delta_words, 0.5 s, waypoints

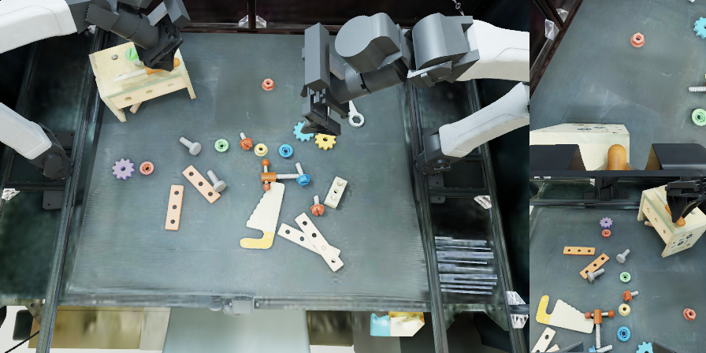R 87 601 319, -74 67 4, 3 -2 100, 73. L -214 710 497, 48 86 19, 38 0 -92, 16. Camera 862, 1 95 31, 100 -1 0

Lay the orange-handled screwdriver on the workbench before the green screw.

R right 0 L right 7 up 16 away 5 tipaway 1 cw 2 tipright 3 close 16
